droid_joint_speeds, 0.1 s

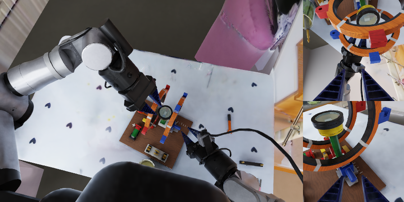R joints -24 -65 68 -108 88 14 49, 354 -111 106, 62 68 -39, 72 -69 -6, 32. L joints -69 56 -47 -96 109 75 -30, 354 20 300, -15 -57 -81, 93 -35 8, 30. Camera 140 -12 915, 36 8 -93, 23 -97 0

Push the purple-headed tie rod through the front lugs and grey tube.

[-0.04, -0.10, 0.09, -0.18, -0.56, 0.15, 0.15, 0.69, 0.16, 0.10, 0.08, -0.04, 0.11, 0.01, 0.29, 0.71]
